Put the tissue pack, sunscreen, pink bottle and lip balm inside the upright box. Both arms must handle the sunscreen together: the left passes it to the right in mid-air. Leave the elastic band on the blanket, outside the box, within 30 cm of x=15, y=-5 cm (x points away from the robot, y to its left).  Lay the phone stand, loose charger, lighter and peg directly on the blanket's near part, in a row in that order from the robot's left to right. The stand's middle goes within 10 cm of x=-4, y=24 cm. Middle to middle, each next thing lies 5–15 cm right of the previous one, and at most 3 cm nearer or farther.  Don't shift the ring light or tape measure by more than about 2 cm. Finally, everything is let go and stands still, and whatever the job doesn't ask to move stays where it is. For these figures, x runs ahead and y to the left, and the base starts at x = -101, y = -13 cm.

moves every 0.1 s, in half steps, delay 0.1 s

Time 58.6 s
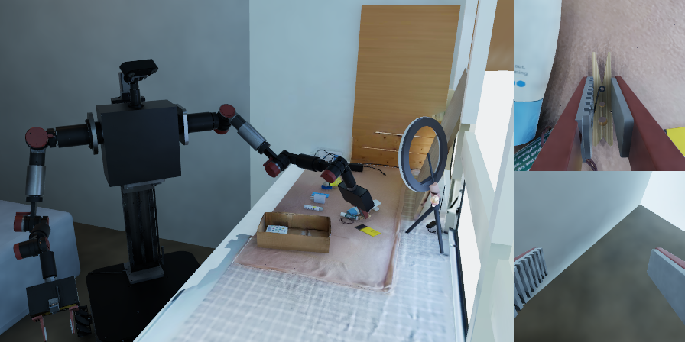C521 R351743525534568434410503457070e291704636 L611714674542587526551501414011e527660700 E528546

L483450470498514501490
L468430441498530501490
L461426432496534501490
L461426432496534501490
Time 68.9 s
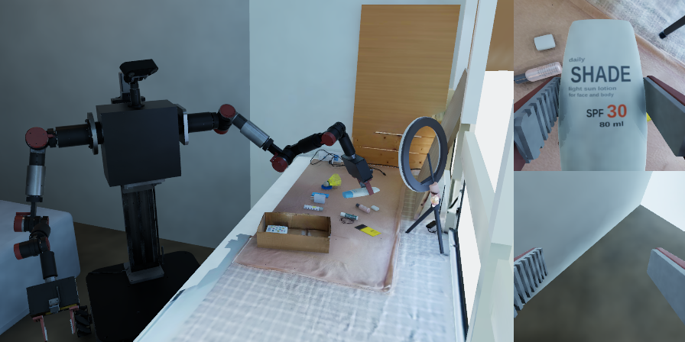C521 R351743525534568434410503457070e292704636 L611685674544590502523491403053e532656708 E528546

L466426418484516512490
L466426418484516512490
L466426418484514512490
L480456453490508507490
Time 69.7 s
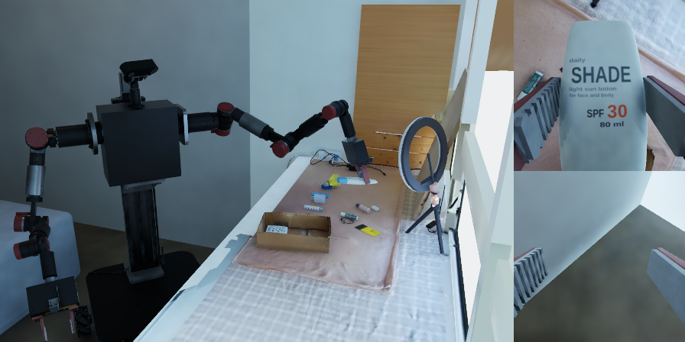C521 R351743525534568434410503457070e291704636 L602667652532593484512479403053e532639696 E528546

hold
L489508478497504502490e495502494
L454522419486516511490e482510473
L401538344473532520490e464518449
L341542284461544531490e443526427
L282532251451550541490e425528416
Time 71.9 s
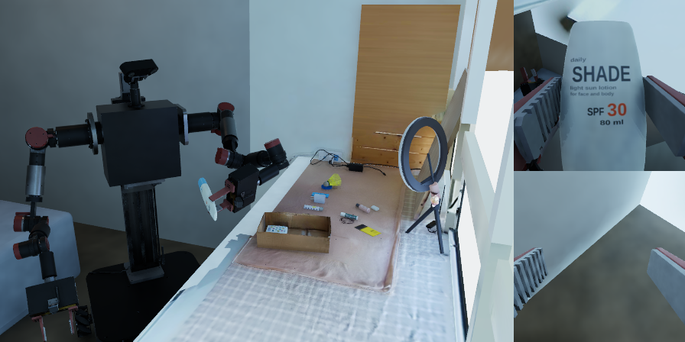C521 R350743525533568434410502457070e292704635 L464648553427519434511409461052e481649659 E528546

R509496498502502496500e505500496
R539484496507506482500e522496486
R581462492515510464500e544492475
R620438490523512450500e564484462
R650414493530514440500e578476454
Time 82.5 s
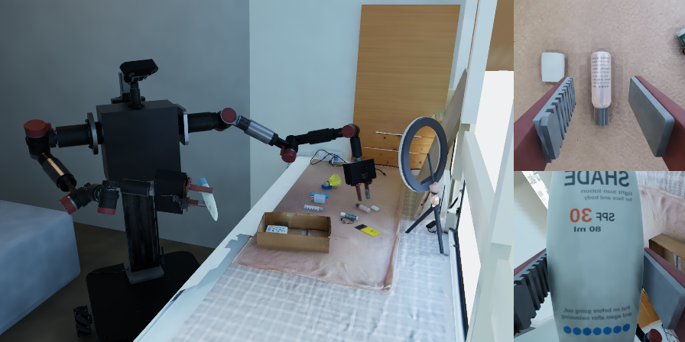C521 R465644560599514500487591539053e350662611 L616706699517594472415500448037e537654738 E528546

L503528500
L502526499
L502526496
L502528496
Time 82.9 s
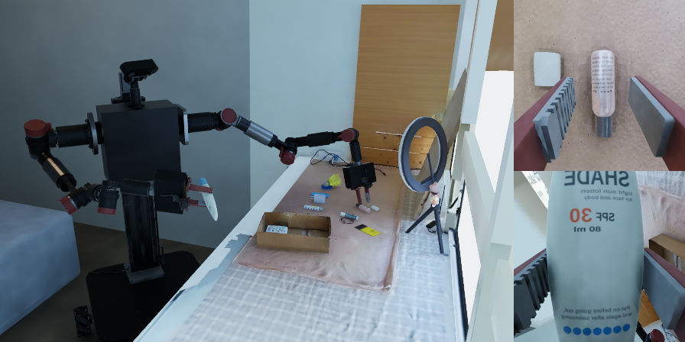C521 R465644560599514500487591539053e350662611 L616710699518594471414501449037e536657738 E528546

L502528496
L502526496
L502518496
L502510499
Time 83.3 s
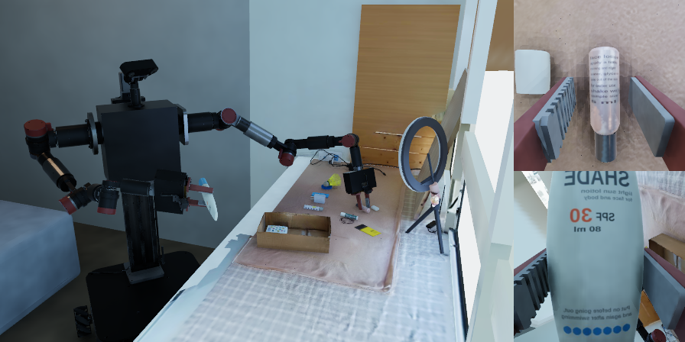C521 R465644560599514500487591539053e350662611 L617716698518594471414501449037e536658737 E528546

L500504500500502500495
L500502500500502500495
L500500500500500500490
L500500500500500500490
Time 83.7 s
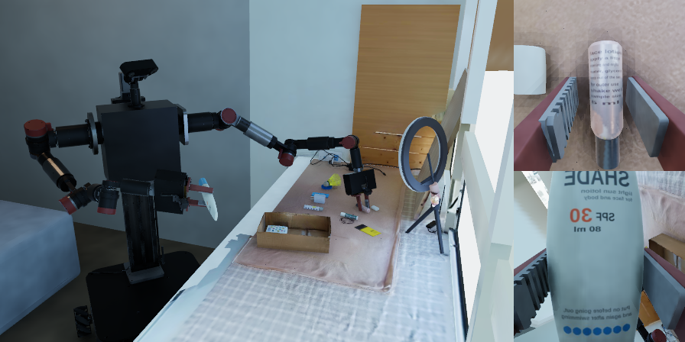C521 R465644560599514500487591539053e350662611 L617717698518594472414501449031e536658737 E528546

L500500500500500500490
L500500500500500500490
L500500500500500500490
L500500500500500500491
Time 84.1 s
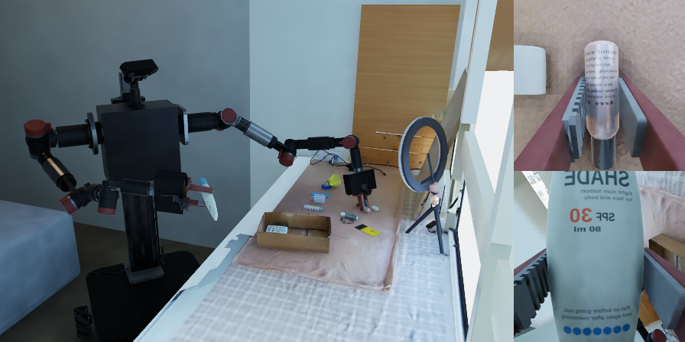C521 R465644560599514500487591539053e350662611 L617717698518594472414501449018e536658737 E528546

L500500500500500500492
L500500500500500500492
L500500500500500500495
L500500500500500500495
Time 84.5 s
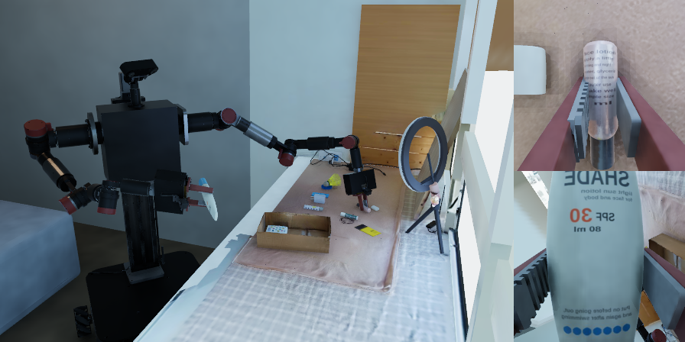C521 R465644560599514500487591539053e350662611 L617717698518594472414501449016e536658737 E528546

L500482500500500500505
L500464500
L482446476504496502500
L464434455509492506500
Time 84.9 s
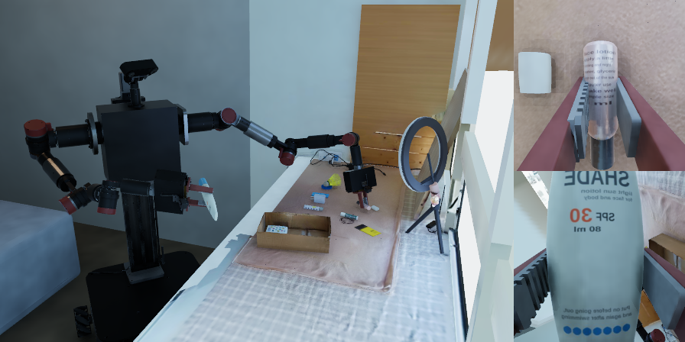C521 R465644560599514500487591539053e350662611 L616712697517595472414501449016e536657736 E528546

L459430445511492504500
L458428444511492504500
L458428444511492504500
L458426444510492503500
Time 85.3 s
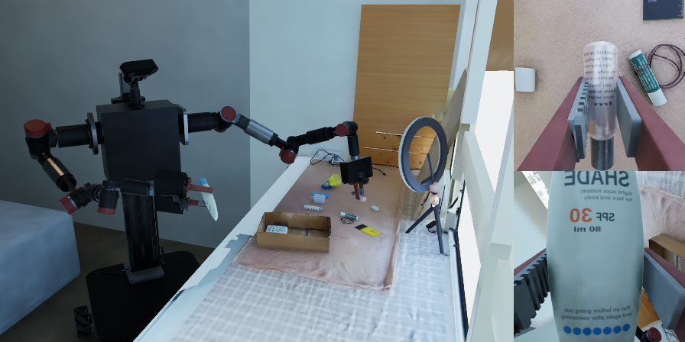C521 R465644560599514500487591539053e350662611 L608699688515597480418501443016e538653731 E528546

L458426444509492506500
L459428446509492506500
L458424444510492503500
L457426442511492504500
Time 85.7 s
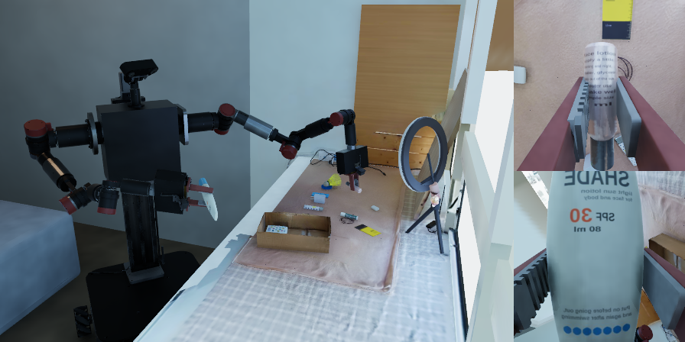C521 R465644560599514500487591539053e350662611 L598682675512599490422503438016e539644719 E528546

L476456465505496504500
L494486489
hold
hold
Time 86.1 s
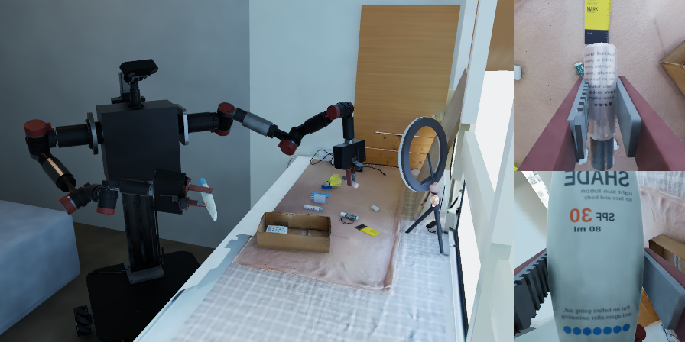C521 R465644560599514499487591539053e350662611 L593675668511599493423504436016e539637711 E528546

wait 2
L496502495502498499500e498504494
L486510481503496498500e492512483
L470520463506494498500e485524466
L451530444508490497500e476534451
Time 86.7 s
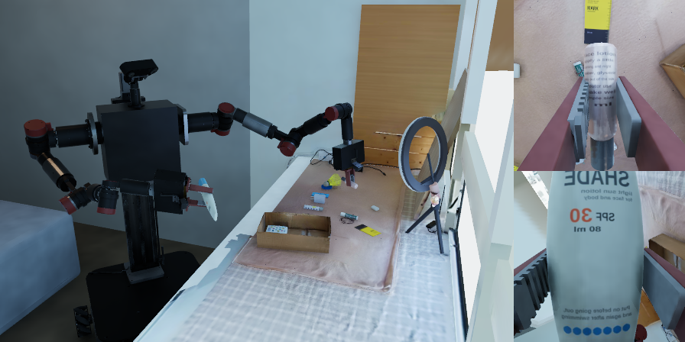C521 R465644560599514500487591539053e350662611 L593675667512599494425505434016e539638710 E528546

L436534431508486494500e465544439
L421538424508484494500e453550430
L407538419505482494500e442556426
L395538416501480492500e431560427
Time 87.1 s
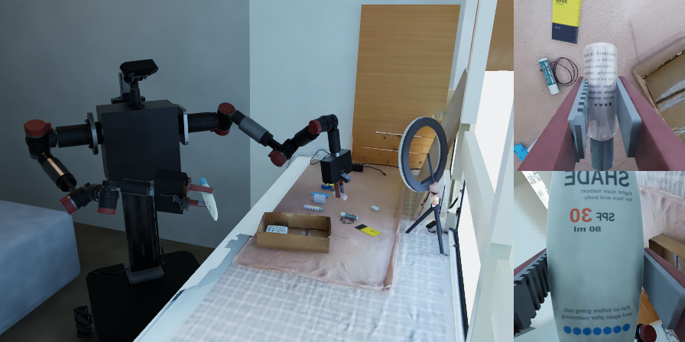C521 R465644560599514500487591539053e350662611 L577683652517599502434513426016e529648696 E528546

L382534419497476492500e420560430
L375530426495472494500e411556434
L372524436491470494500e406552441
L372518446488470497500e402548449
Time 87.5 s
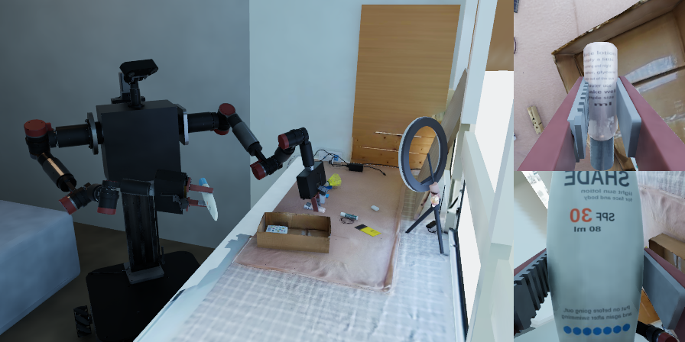C521 R465644560599514500487591539053e350662611 L553689636522598503452514413016e513660682 E528546

L378512457487470500500e405538456
L386508468488470501500e411530464
L400504477490474503500e420524473
L418502484491478504500e433518480
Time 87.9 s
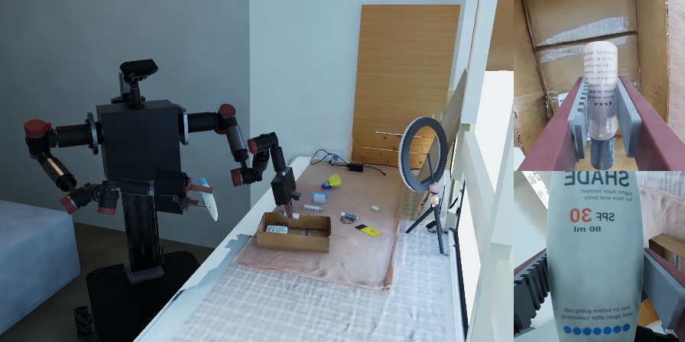C521 R465644560599514500487591539053e350662611 L528691627522598500473506404016e494668673 E528546

L440502493492482503500e450512487
L465502496496490501500e471508494
L486500498e489502498
hold
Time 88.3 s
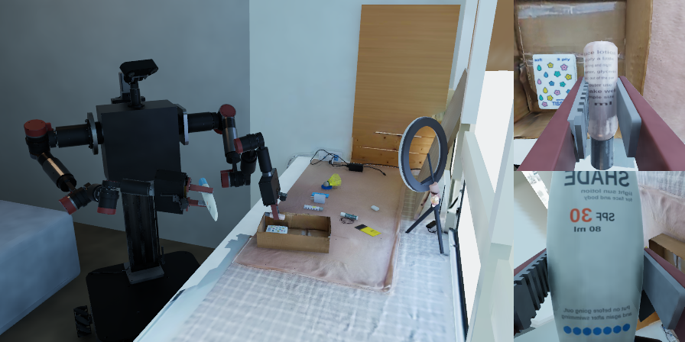C521 R465644560599514500487591539053e350662611 L517691625521598497483501401016e485670670 E528546

hold
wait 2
L500512500
L501526502498498501500
L501530502
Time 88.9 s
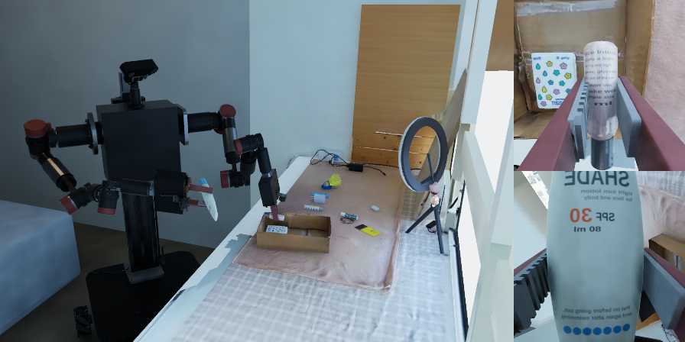C521 R465644560599514500487591539053e350662611 L517693625521598497483501401016e484671671 E528546

L500530500
L500528500
L500528500
L500530500
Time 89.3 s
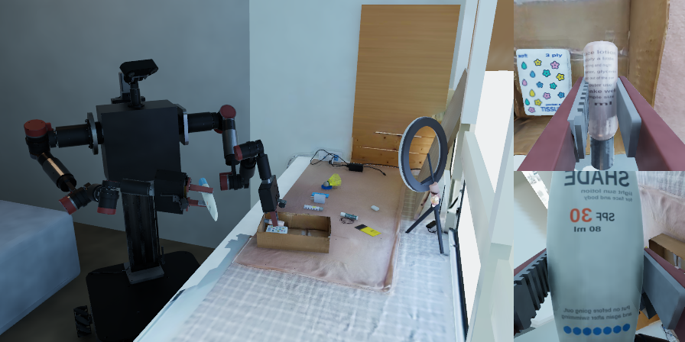C521 R465644560599514500487591539053e350662611 L516699625520598497484500401016e483675673 E528546

L500520500
L501520502
L500526500501498502500
L500530500
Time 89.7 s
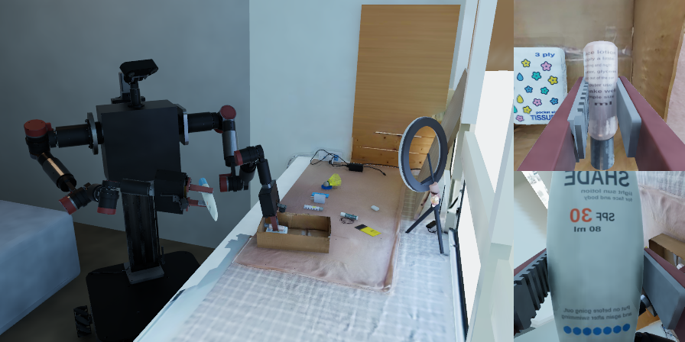C521 R465644560599514500487591539053e350662611 L516704625520598497484500401016e482677675 E528546

L500528500
L501528502
L501530502
L500530500
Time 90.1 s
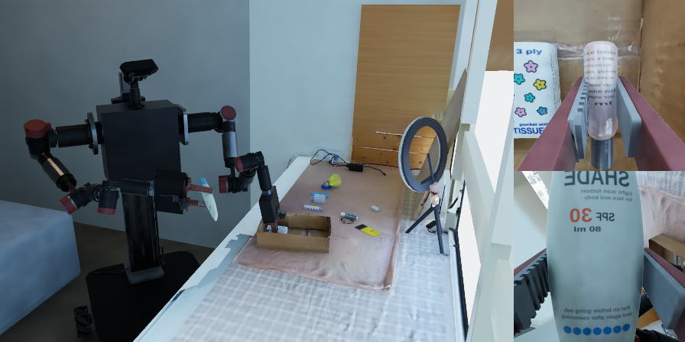C521 R465644560599514500487591539053e350662611 L516710625520598497484500401016e482680677 E528546

L500520500
L500512500
L500508500
L500506500500498500514
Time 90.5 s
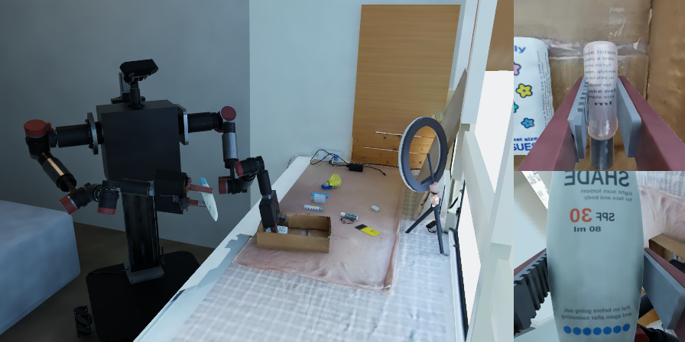C521 R465644560599514500487591539053e350662611 L516713625520598497485500401016e481682679 E528546

L500502500500498500513
L500500500500500500506
hold
hold
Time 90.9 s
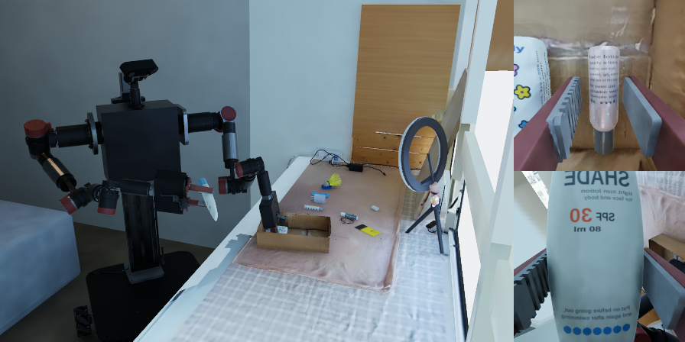C521 R465644560599514500487591539053e350662611 L517714625520598497485500401029e481682679 E528546

hold
L500482500
L500464500
L502448499
L502440499
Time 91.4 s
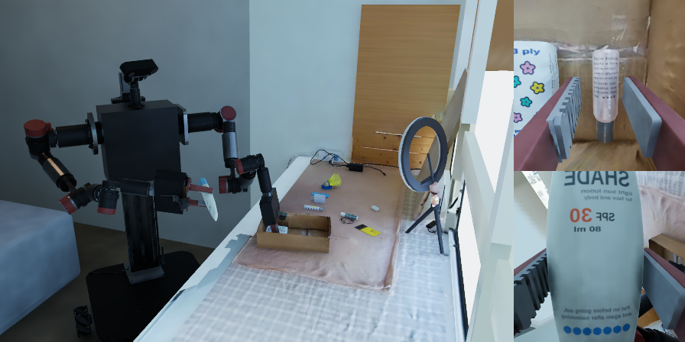C521 R465644560599514500487591539053e350662611 L517709626520598498486501401028e482680677 E528546

L502438499
L500438500
L523434510498504501506
L547430520498506504506
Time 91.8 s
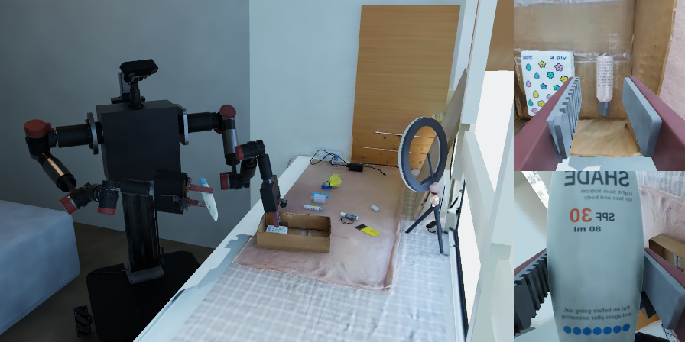C521 R465644560599514500487591539053e350662611 L517698626520598498486501401028e484674673 E528546

L558428527498506507500
L556428525498508507500
L556428525498506504500
L556428525498506504500
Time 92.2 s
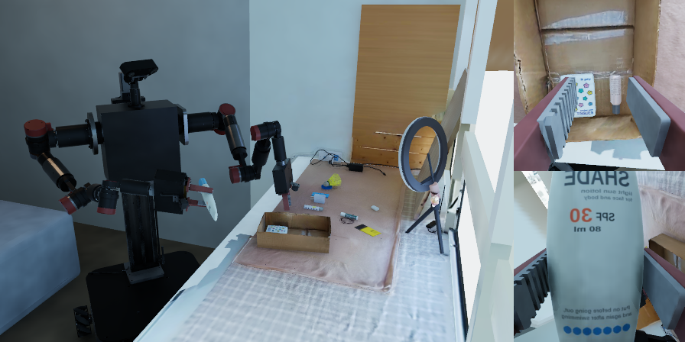C521 R465644560599514500487591539053e350662611 L529681631515599495479499402034e495663670 E528546

L555428526498508507500
L555428526498508507500
L556428525496506505500
L555430524498506504500
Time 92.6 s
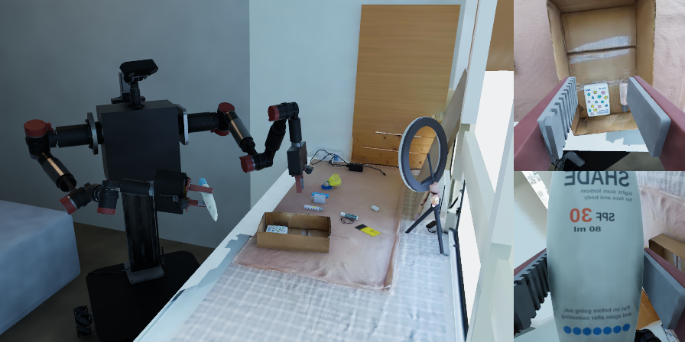C521 R465644560599514500487591539053e350662611 L540667636510599494474496404034e506650671 E528546

L531460514
L508486504
hold
hold
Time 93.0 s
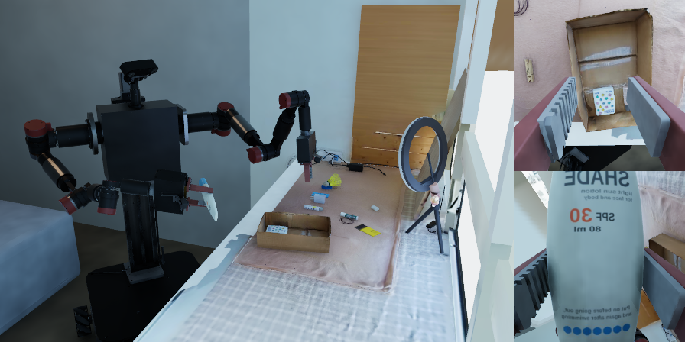C521 R465644560599514500487591539053e350662611 L547659640509599493473495404034e512643673 E528546

hold
L510516503498502501500e505512506
L534558512495506504500e512544526
L564608529491510502500e520580550
L595644557489512498500e523608578
L616654591491512492500e523614600
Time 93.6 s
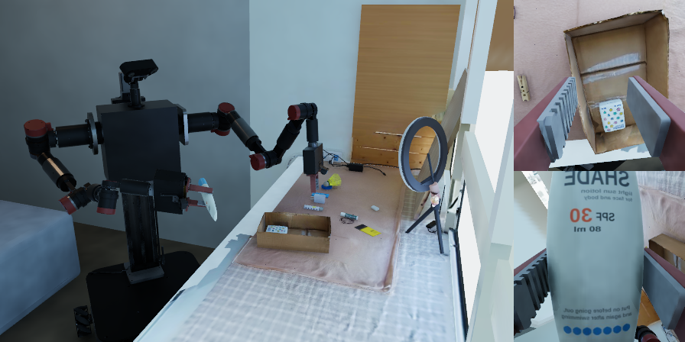C521 R465644560599514500487591539053e350662611 L556675643507599487465490407034e514654680 E528546

L625644624496510481500e518608617
L624618645500508473500e510594623
L612582646504508472500e505572616
L588548624508506474500e502546593
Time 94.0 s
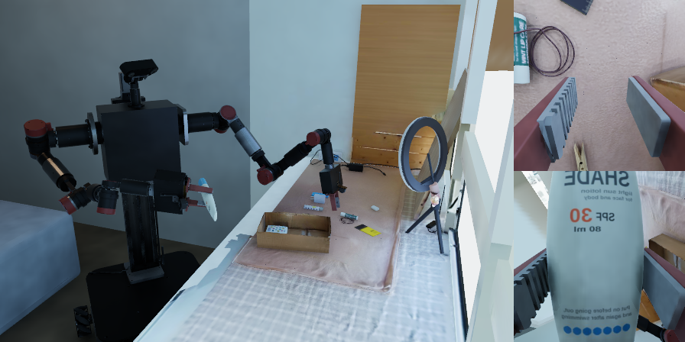C521 R465644560599514500487591539053e350662611 L582702668520596483456493411034e517674702 E528546

L553522580506504481500e499526558
L520508533502502493500e498510524
L503502508
hold
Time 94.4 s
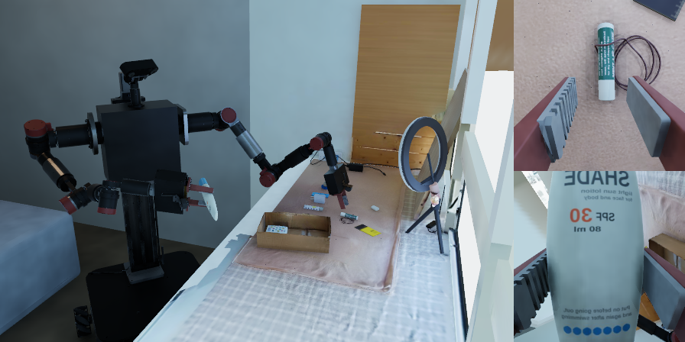C521 R465644560599514500487591539053e350662611 L591707683530594485454501411034e518680714 E528546

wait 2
L499512496
L500524493499498498500
L498528491
L499518496
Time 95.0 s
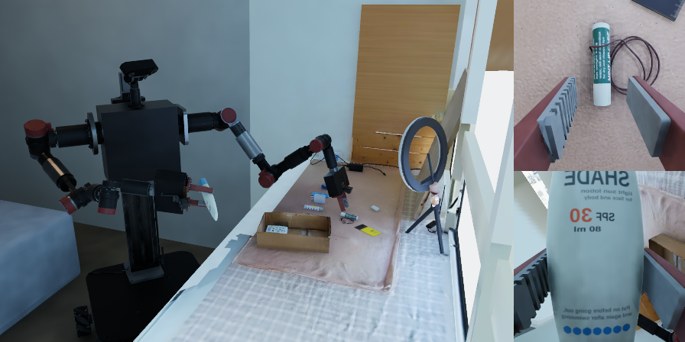C521 R465644560599514500487591539053e350662611 L591709682530594485454500411034e517681714 E528546

L500516497
L503524498
L506528498
L504518499
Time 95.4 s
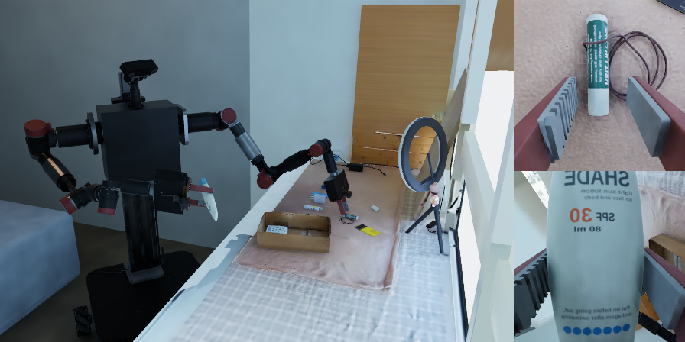C521 R465644560599514500487591539053e350662611 L592714681531594484454500411034e515683715 E528546

L500510500
L500508500
L500506500500498500493
L500502500500498500493
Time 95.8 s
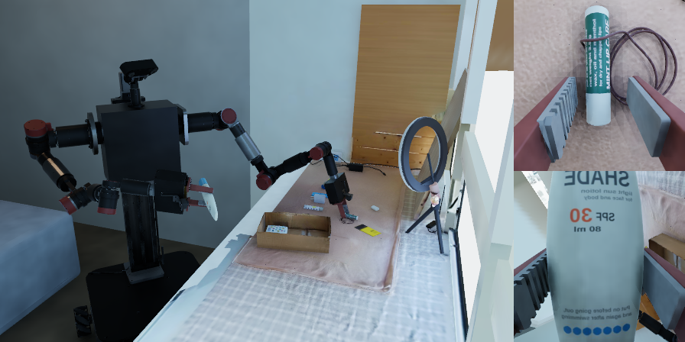C521 R465644560599514500487591539053e350662611 L592716681531594485454500411033e514683715 E528546

L500500500500500500486
L500500500500500500486
L500500500500500500486
L500500500500500500489
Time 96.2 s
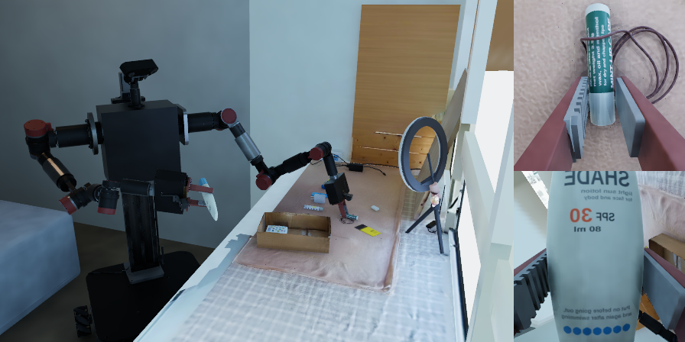C521 R465644560599514500487591539053e350662611 L592716681531594485454500411017e514684715 E528546

L500500500500500500490
L500500500500500500494
L500500500500500500494
L495490504508500514494
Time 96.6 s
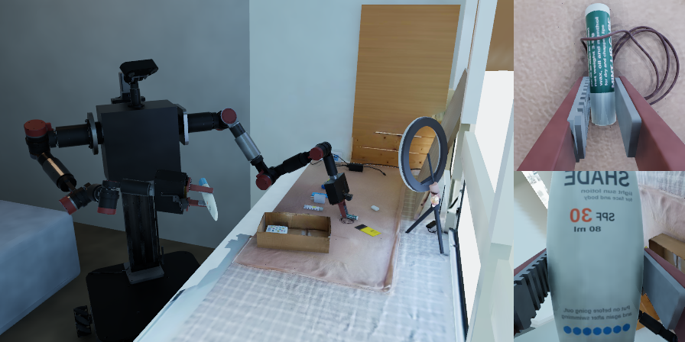C521 R465644560599514500487591539053e350662611 L592716681531594485454500411016e515682714 E528546

L491482504514500529490
L488476507517500532490
L488474507517500532490
L486474508517500532490
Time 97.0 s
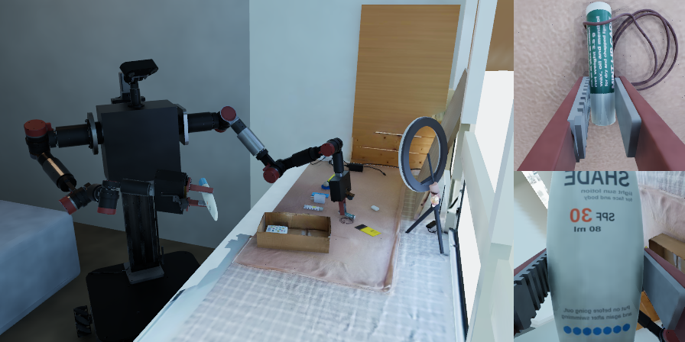C521 R465644560599514500487591539053e350662611 L590714682511599495454501411016e523671710 E528546

L484474509517500532490
L482476509514500529490
L482476509511500524490
L489468506505500514490
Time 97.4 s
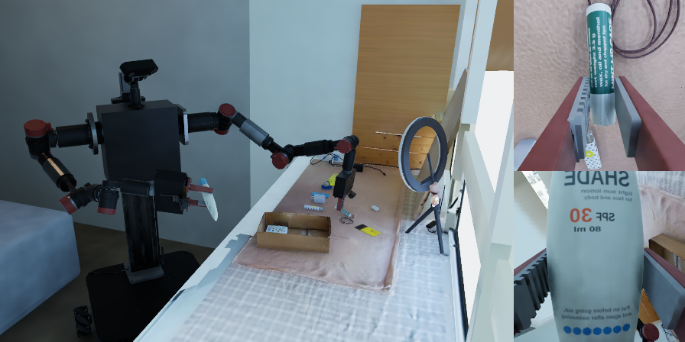C521 R465644560599514500487591539053e350662611 L586709684488599507454501411016e531654705 E528546

L500458500
L489442466503498490490
L480426433506494481490
L473424420506496481490
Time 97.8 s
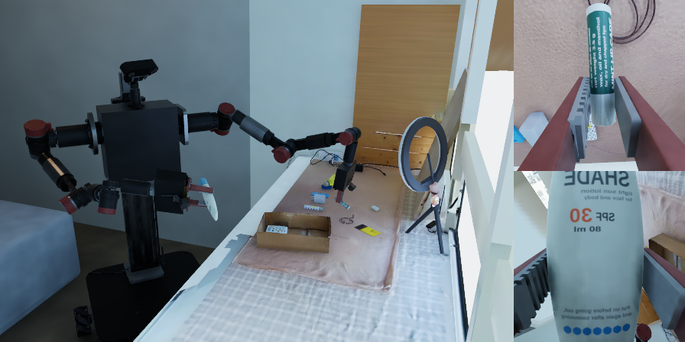C521 R465644560599514500487591539053e350662611 L584698681489599510456504410016e532648701 E528546

L475422424506496478490
L485454454503498488490
L495488486
hold
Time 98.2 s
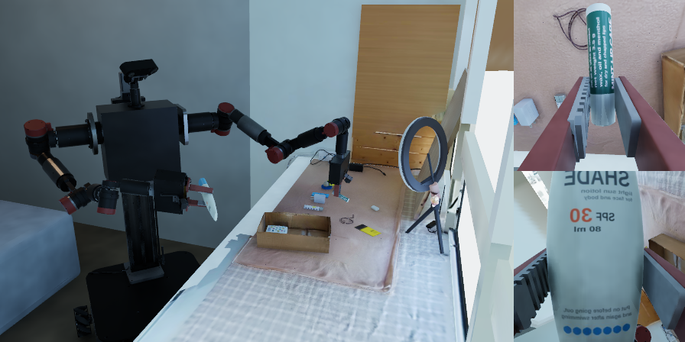C521 R465644560599514500487591539053e350662611 L579686667500599513459512410016e528645692 E528546

hold
hold
L496502491500500497490e494508495
L479508466500496490490e477526480
L457514432497490482490e454548462
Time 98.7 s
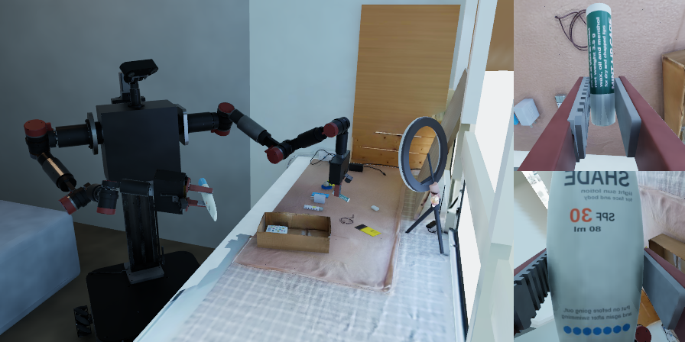C521 R465644560599514500487591539053e350662611 L579686666502599513460513409016e526647690 E528546

L433520413492486479490e434564452
L415522409487484480490e419572451
L403522417482480483490e412570456
L405518433480478487490e415562466
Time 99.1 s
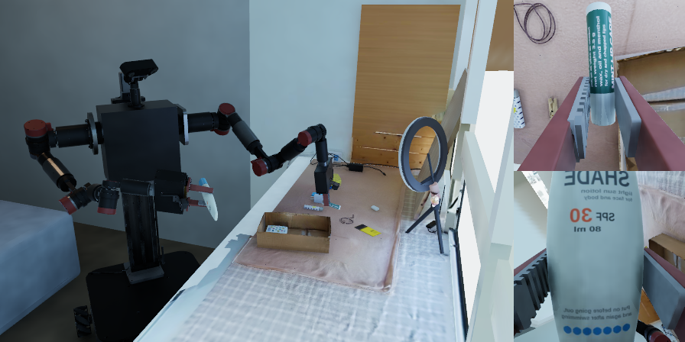C521 R465644560599514500487591539053e350662611 L567689651515599508471512405016e515658683 E528546

L421514454482482493490e428548477
L449510475488488497490e453528487
L478506491494494499490e482512496
L496502498
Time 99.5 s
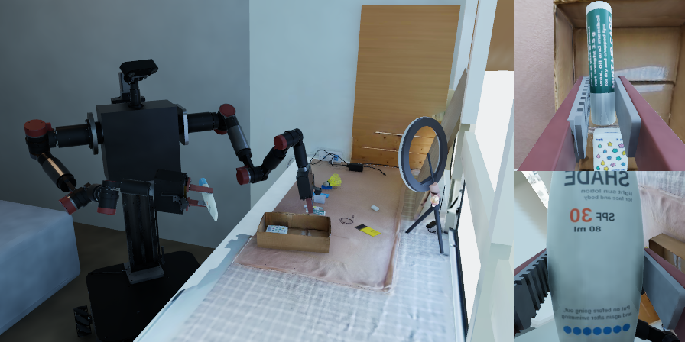C521 R465644560599514500487591539053e350662611 L550692640521598497485500401016e500668677 E528546

hold
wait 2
L500512500
L500524500
L498530501501502502490
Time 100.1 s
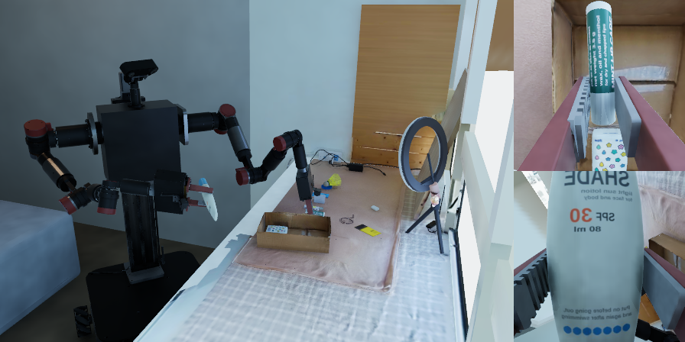C521 R465644560599514500487591539053e350662611 L550693640521598497485500401016e500669677 E528546

L497530500
L497528500
L498528501
L500522500
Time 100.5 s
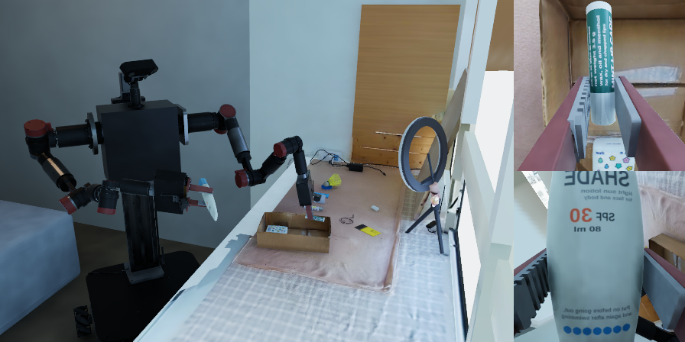C521 R465644560599514500487591539053e350662611 L550699641520598498485501401016e499672680 E528546

L500522500
L500526500500502500490
L497528500
L497530500
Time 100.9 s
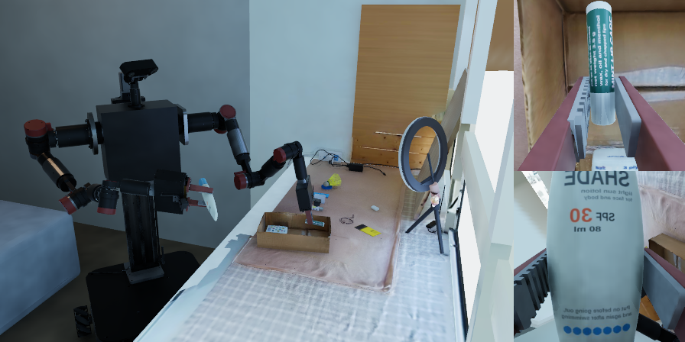C521 R465644560599514500487591539053e350662611 L550704640520598498484501401016e497675681 E528546

L498530501
L500528500
L499520498
L500512500
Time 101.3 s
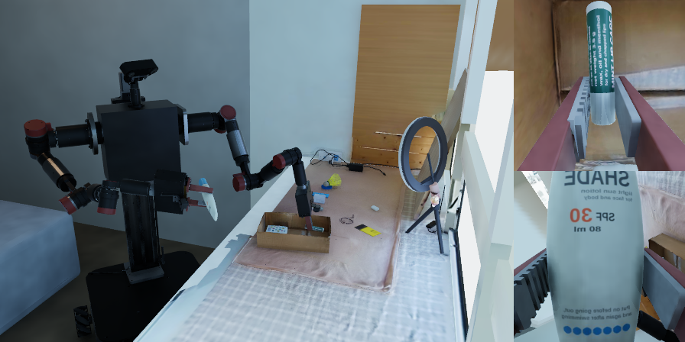C521 R465644560599514500487591539053e350662611 L550710640520598497484501401016e496678683 E528546

L500510500
L498506501500502500514
L500502500500502500509
hold
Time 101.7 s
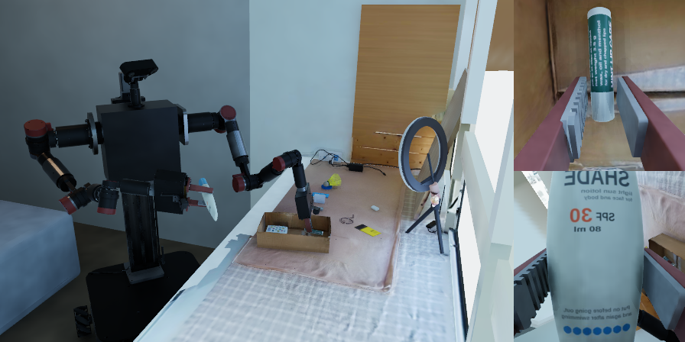C521 R465644560599514500487591539053e350662611 L550712640520598497483501401023e496679684 E528546

hold
hold
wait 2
L500482500
L500464500
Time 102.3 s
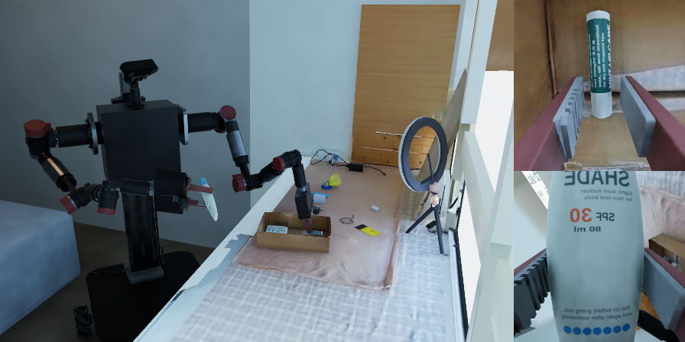C521 R465644560599514500487591539053e350662611 L549712640520598498483501401025e496678683 E528546

L499448498
L500440500
L502438499
L502438499
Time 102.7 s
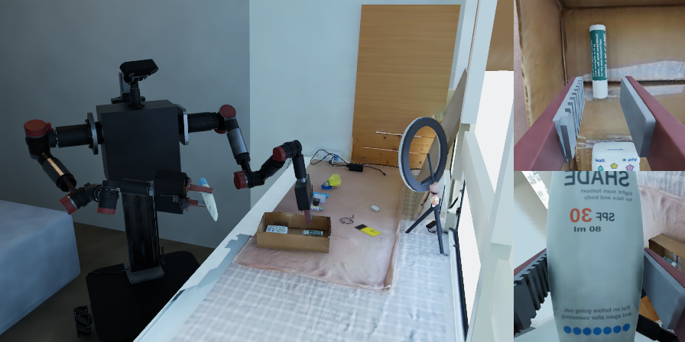C521 R465644560599514500487591539053e350662611 L549703640519598497483501401025e497674680 E528546

L502424499500500500540
L502410499500500500540
L500404497499500498536
L500404497499500498524
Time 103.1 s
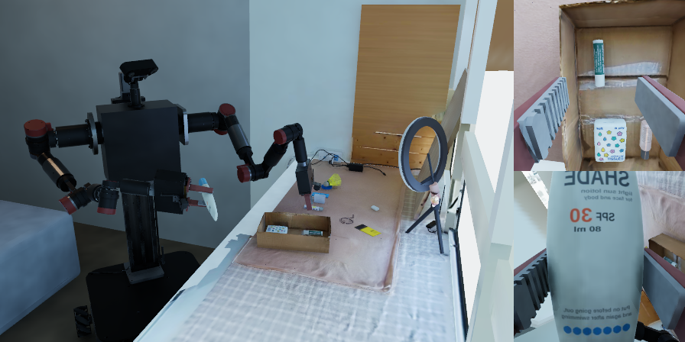C521 R465644560599514500487591539053e350662611 L549687640519598498483501401046e501665675 E528546

L500444500500500500512
L500484500
hold
hold
